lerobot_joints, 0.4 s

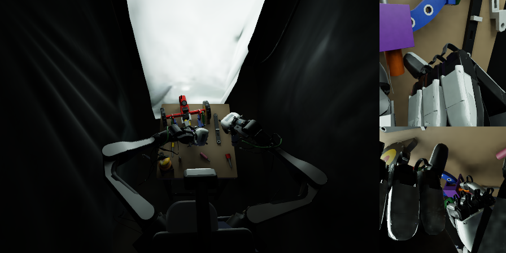R joints -1 -50 53 -15 -42 -55, 421 -183 129, -35 39 -85, -92 -31 23, 65, tips 47 118 64, 48 28 72, 27 74 -2, 39 71 -18, 48 69 -36. L joints 13 -78 62 -11 31 131, 450 18 68, 14 26 -96, 12 -96 -24, 14, tips 33 -98 63, 36 -46 71, 25 -74 9, 40 -72 -4, 57 -69 -15. Camera -100 38 1163, 49 -1 -87, 1 -100 1
{"right_j1.pos": -0.9, "right_j2.pos": -50.4, "right_j3.pos": 53.3, "right_j4.pos": -14.8, "right_j5.pos": -41.5, "right_j6.pos": -55.4, "right_grip.pos": 68, "right_thumb_x.pos": 47.0, "right_thumb_y.pos": 118.0, "right_thumb_z.pos": 64.0, "right_index_x.pos": 48.2, "right_index_y.pos": 28.0, "right_index_z.pos": 71.9, "right_middle_x.pos": 27.2, "right_middle_y.pos": 73.7, "right_middle_z.pos": -2.4, "right_ring_x.pos": 39.0, "right_ring_y.pos": 71.2, "right_ring_z.pos": -18.0, "right_little_x.pos": 47.9, "right_little_y.pos": 68.8, "right_little_z.pos": -36.1, "left_j1.pos": 13.1, "left_j2.pos": -77.7, "left_j3.pos": 61.9, "left_j4.pos": -10.8, "left_j5.pos": 31.5, "left_j6.pos": 131.0, "left_grip.pos": 14, "left_thumb_x.pos": 33.2, "left_thumb_y.pos": -97.9, "left_thumb_z.pos": 63.2, "left_index_x.pos": 35.9, "left_index_y.pos": -46.4, "left_index_z.pos": 70.8, "left_middle_x.pos": 25.2, "left_middle_y.pos": -74.0, "left_middle_z.pos": 8.7, "left_ring_x.pos": 40.4, "left_ring_y.pos": -72.3, "left_ring_z.pos": -4.4, "left_little_x.pos": 57.0, "left_little_y.pos": -69.2, "left_little_z.pos": -15.4}

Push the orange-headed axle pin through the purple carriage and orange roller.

{"right_j1.pos": -0.9, "right_j2.pos": -50.4, "right_j3.pos": 53.3, "right_j4.pos": -14.8, "right_j5.pos": -41.5, "right_j6.pos": -55.4, "right_grip.pos": 74, "right_thumb_x.pos": 47.1, "right_thumb_y.pos": 117.3, "right_thumb_z.pos": 64.0, "right_index_x.pos": 48.3, "right_index_y.pos": 28.5, "right_index_z.pos": 71.8, "right_middle_x.pos": 27.2, "right_middle_y.pos": 73.7, "right_middle_z.pos": -2.4, "right_ring_x.pos": 39.1, "right_ring_y.pos": 71.2, "right_ring_z.pos": -17.9, "right_little_x.pos": 47.8, "right_little_y.pos": 68.7, "right_little_z.pos": -36.2, "left_j1.pos": 13.0, "left_j2.pos": -77.7, "left_j3.pos": 62.3, "left_j4.pos": -10.7, "left_j5.pos": 31.3, "left_j6.pos": 130.8, "left_grip.pos": 29, "left_thumb_x.pos": 32.9, "left_thumb_y.pos": -102.1, "left_thumb_z.pos": 64.0, "left_index_x.pos": 36.0, "left_index_y.pos": -44.8, "left_index_z.pos": 71.3, "left_middle_x.pos": 25.2, "left_middle_y.pos": -74.0, "left_middle_z.pos": 8.7, "left_ring_x.pos": 40.5, "left_ring_y.pos": -72.3, "left_ring_z.pos": -4.4, "left_little_x.pos": 57.0, "left_little_y.pos": -69.2, "left_little_z.pos": -15.4}
